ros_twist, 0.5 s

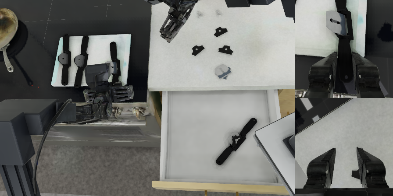R 487 -176 76, 19 27 -95, 54 -83 -12, 36. L 446 62 28, 68 -28 -68, -38 -92 0, 24. Camera 2 3 850, 39 -2 -92, -42 -90 -16

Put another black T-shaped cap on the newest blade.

right_twist: {linear: {x: -0.009, y: -0.123, z: -0.012}, angular: {x: -0.13, y: 0.11, z: -0.43}}
right_gripper: {position: 0.036}
left_twist: {linear: {x: 0.000, y: 0.000, z: 0.000}, angular: {x: 0.00, y: 0.00, z: 0.00}}
left_gripper: {position: 0.012}
